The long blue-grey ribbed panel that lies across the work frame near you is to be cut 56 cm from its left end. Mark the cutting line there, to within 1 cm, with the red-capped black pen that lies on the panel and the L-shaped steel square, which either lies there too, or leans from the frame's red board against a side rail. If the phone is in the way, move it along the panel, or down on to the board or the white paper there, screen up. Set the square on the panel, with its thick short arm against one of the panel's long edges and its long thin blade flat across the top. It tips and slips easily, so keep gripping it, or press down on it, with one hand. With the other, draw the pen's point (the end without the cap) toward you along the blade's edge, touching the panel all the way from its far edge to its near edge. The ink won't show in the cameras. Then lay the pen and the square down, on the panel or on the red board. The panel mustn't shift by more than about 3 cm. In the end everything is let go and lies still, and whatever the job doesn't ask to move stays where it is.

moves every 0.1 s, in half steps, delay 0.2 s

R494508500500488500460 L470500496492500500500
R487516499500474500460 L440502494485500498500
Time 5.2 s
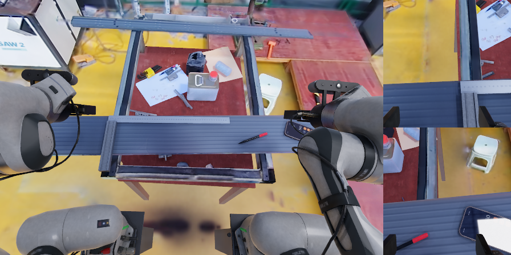C563 R598653340501586550600503492089e579608188 L414655345499587549600502498089e434607195

R485518500501474504460 L432500496485498498500
R486516502503476503460 L441500496485500500500
R488516501502476499467 L443502491485500500500
R490516501502478499477 L440498492485500498500
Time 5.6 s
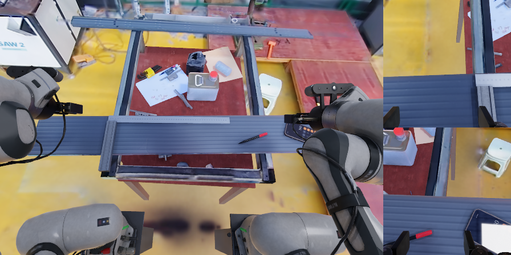C563 R596656340493586550600503508060e584608188 L404656344500591541600501498089e433601200

R494508502500486500487 L466498499492500500500
R496506501500490500500 L477500498492500500500
R496508499500488500500 L474502495494500500500
R494508500501488502500 L468500496492500500500
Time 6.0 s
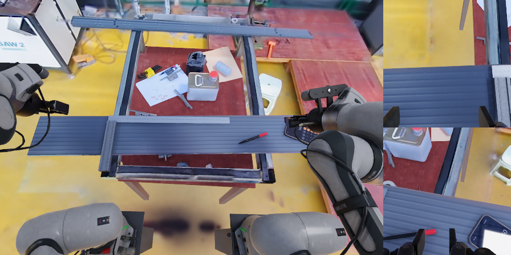C563 R594658340487586549598503521032e588609188 L394656343500594534600500498089e432596206

R496508501501490502500 L475498499494500500500
R496506501500492500500 L482500497
R498506501500494500500 L482500497496500499500
R498504501500494500500 L485502498
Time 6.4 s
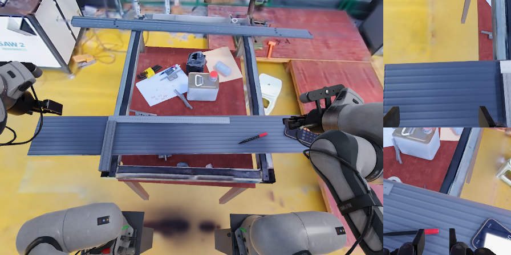C563 R593660340482586548596503529032e592609188 L389656342500596529600500499089e431593210

R498504501500494500500 L484498500496500501500
R498504501500494500500 L483500498496500501500
R498504501 L489500497
L494500500
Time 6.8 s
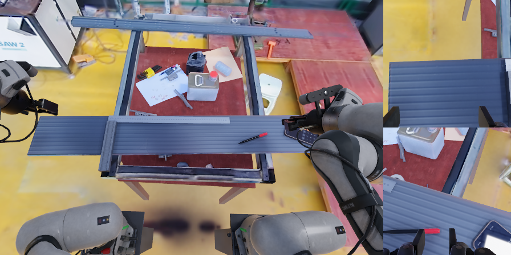C563 R592661340480586548594503533032e593609188 L386656342500596527600500499089e431592212

hold
hold
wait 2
R496506501500490500500 L526514495494498500471
R490512501500480500500 L552526492490498501471
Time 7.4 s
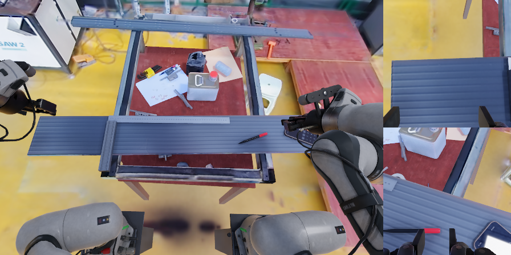C563 R592661340480586548594503534032e594609189 L385656341500597526600500499089e431591212

R488514501501476502500 L571532495490498501474
R494508500500486500500 L545518496496500499484
R496508499500486500500 L540520493494500500495
R493512498500482500500 L552526492492498500500
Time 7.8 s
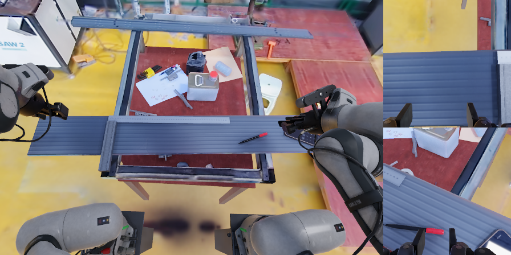C563 R590663340474585545589503546032e599609190 L395661340500598520600501499063e432591213

R489514499501478502500 L571534493490498501500
R492506500501486502500 L545518496
R494508500500486500500 L540518493494498500500
R493512498500480500500 L554524491492498500500
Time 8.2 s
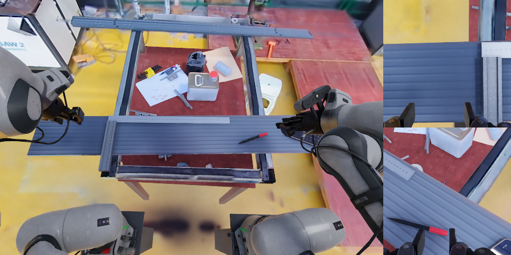C563 R589666340468585542582503557032e603608192 L405666339499599514600501500060e432591213

R489514499501478502500 L570534491490500501500
R494506502501486502500 L543520498494500500500
R494508500500486500500 L538522496494498500500
R493512498499480498500 L550528494492498500500
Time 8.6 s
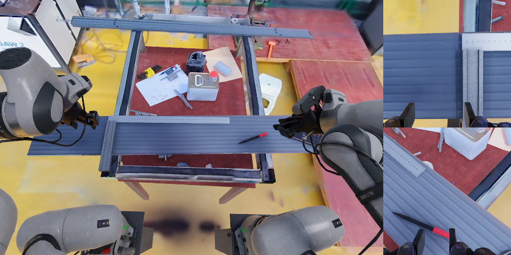C563 R587668340462585538574503567032e608608195 L416671337499600508600501500060e432591213

R489514499500478500500 L568540492488498501500
R494506502501486502500 L541524499494498500500
R494508500501484502500 L519536501
R493514498500478500500 L510556499500500500500
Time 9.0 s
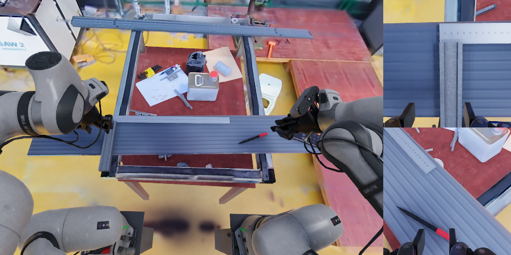C563 R585671340458585533565503576032e612607198 L426678335498600501600502501060e432589217

R490514501498478501500 L513568496
R488516501500474500500 L509534504
R485518498502468499500 L503502503
R485522498501466502500 L502494499
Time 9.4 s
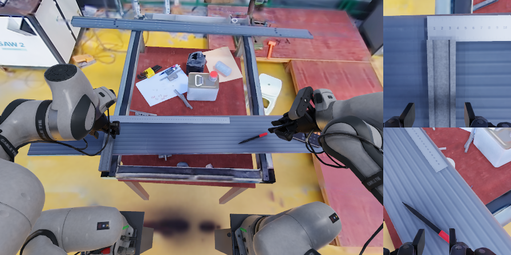C563 R583673339453585526552503586032e617606202 L428688335498600500600502500060e431587220

R485520500501464502500
R488520501501464502500
R486520502500466500500
R484524500500466500500
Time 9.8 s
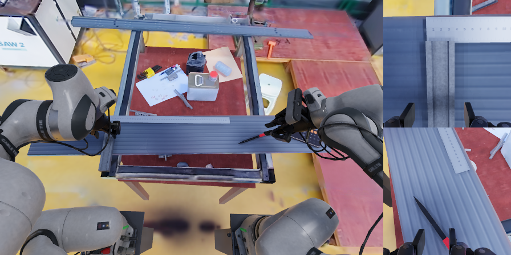C563 R579678339448584514528502596032e624604211 L428688335498600500600502501060e431587220

R481526499500466500500
R490516501501480502500
R494514500501482502500e521504530
R495516497502476501500
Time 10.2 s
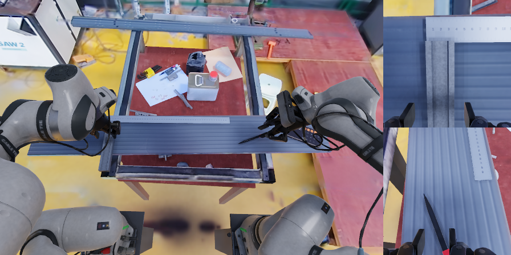C563 R576683339446584502505501600032e629602220 L428688335498600500600502501060e431587220

R489516499499480502500
R495510504500478500500
R500510500500474500500
R498508501500480500500
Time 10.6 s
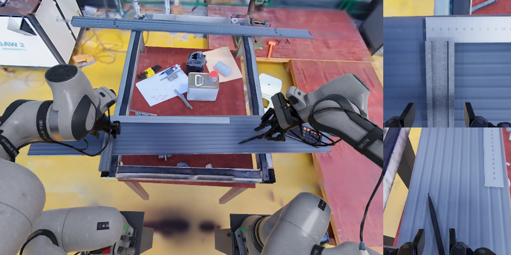C563 R574687339446584493489501599032e633603228 L428688335498600500600502501060e431587220

R501508502501480502500
R504510499500478500500
R508512500500476500500
R503506503500486500500
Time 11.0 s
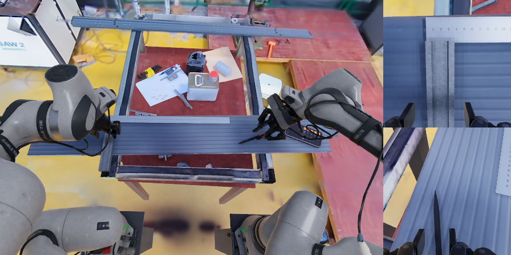C563 R574689338448584485473500596032e634602234 L428688335498600500600502501060e431587220

hold
hold
hold
R498498499
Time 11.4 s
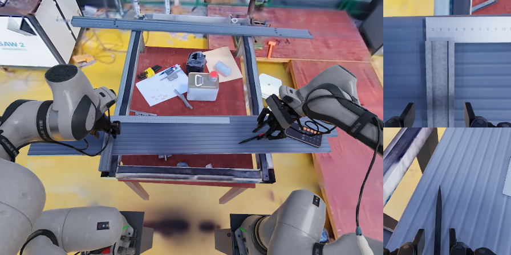C563 R575691339449584481465500594032e635601239 L428688335498600500600502501060e431587220

R498496499
hold
hold
hold
hold
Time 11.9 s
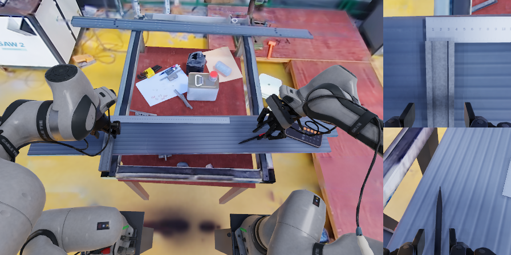C563 R574690339449584481465500594032e635601238 L428688335498600500600502501060e431587220

hold
R489506497
R479512491
R479518493 L500516500500500500491
R487520497 L500530500500500500491
R497520503 L499536502500500500493
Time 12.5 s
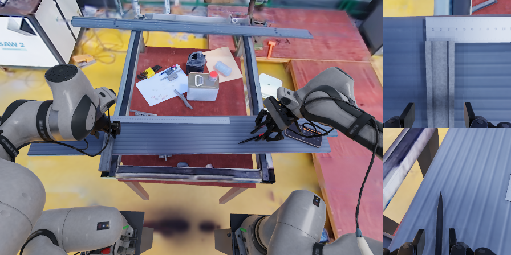C563 R572692337449584480464500593032e635601238 L428688335498600500600502501059e431587220

R501520504 L499528504
R501514504 L501516502
R502510501 L500512500
R502506501500500500468 L500506500500500500460
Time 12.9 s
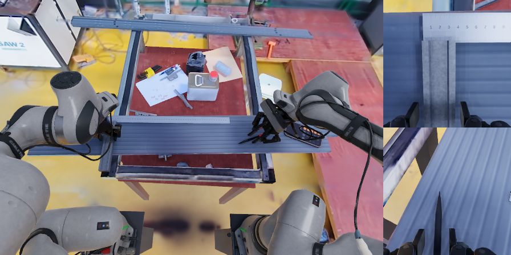C563 R571695337449584481465500594032e635601239 L428694335498600500600502501051e431586222

R503506503500500500468 L501502502500500500460
R501504504500500500472 L501500502500500500460
R501502504501500498482 L501500502498500501463
R501502502501500498491 L501500502498500501464
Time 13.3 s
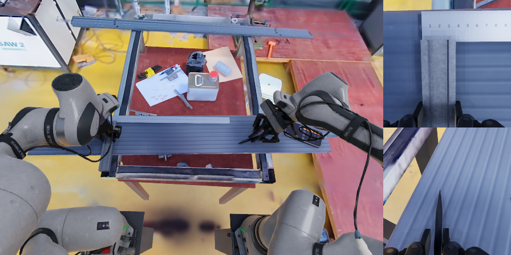C563 R571696337448583481465500594013e635601239 L428695335498600500600502501037e431586222

R501502502499500498492 L501500502498500501464
R502502499500500500492 L500500500500500500463
hold
hold
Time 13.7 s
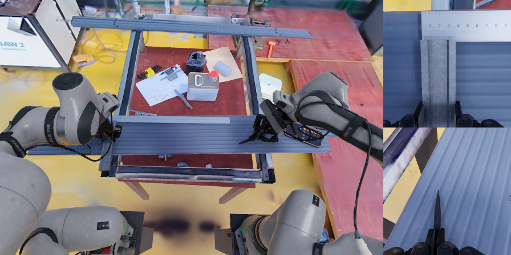C563 R571696337449584481465500594008e635601239 L428695335498600500600502501037e432586223

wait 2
R501472502 L500486500
R501442502 L500472500
R499434498 L500468500
R498430494 L500462500499500496490
R497422497 L498458501
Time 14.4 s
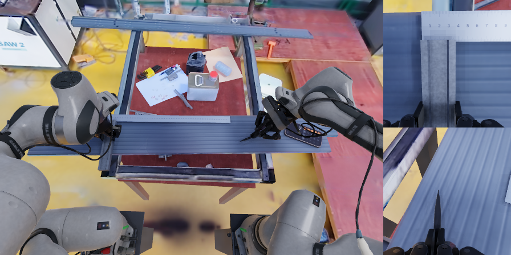C563 R571691338449584481465499593008e635601238 L428693335498600500600502501037e432586222

R495424497 L501466502
R499450496 L502484499
R497476497
R497476497 L501498504
